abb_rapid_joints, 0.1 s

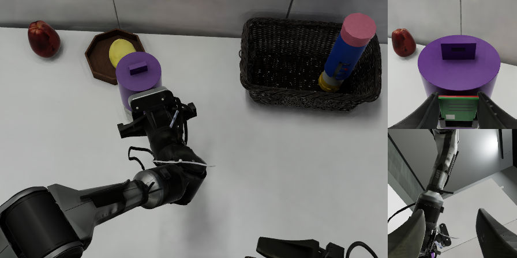R joints 12 42 -14 -71 -68 -6, 120 -91 336, 29 95 15, 31 -24 92, 49. L joints -48 119 -74 -99 -65 61, 432 104 159, 84 39 -37, 41 -91 -4, 33. Camera 16 -16 951, 41 3 -91, 7 -100 0
T_ROB_R: MoveAbsJ [12.4,42.1,-14.1,-70.9,-68.0,-6.2], vmax, fine, tool0;
T_ROB_R: g_MoveTo 48.8;
T_ROB_L: MoveAbsJ [-48.4,119.3,-74.1,-98.6,-65.0,60.6], vmax, fine, tool0;
T_ROB_L: g_MoveTo 33.0;

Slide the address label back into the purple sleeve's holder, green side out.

T_ROB_R: g_MoveTo 49.5;
T_ROB_L: MoveAbsJ [-48.2,120.3,-73.7,-99.4,-63.9,60.6], vmax, fine, tool0;
T_ROB_L: g_MoveTo 22.2;
